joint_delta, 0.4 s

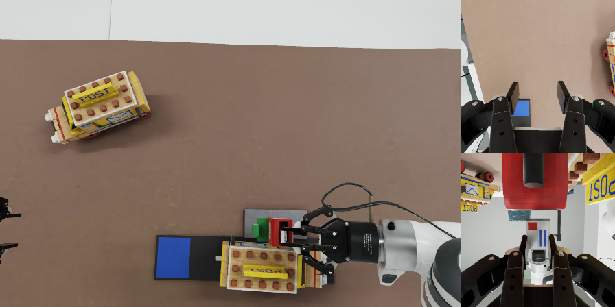R joints -18 -27 24 -152 87 100 56, 376 -119 261, 3 94 -33, -100 4 1, 26. L joints 7 -31 -8 -132 -5 101 -85, 393 410 291, 0 0 -100, 100 -2 0, 52. Camera 450 10 878, 15 -2 -99, 0 -100 2

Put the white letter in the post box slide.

R510515493507505500491474 L500500500500500501500499
